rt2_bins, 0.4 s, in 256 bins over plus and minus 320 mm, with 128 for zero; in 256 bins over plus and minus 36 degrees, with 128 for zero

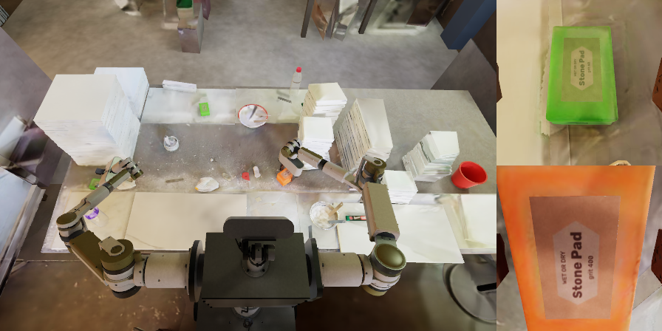R 600 -222 44, 0 0 -100, -79 -62 0, 83. L 538 776 82, 6 70 -71, 100 -10 -1, 84. Camera -149 40 1368, 52 -3 -85, -1 -100 3

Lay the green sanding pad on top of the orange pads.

0 128 128 131 128 128 128 7 128 128 128 128 128 128 0
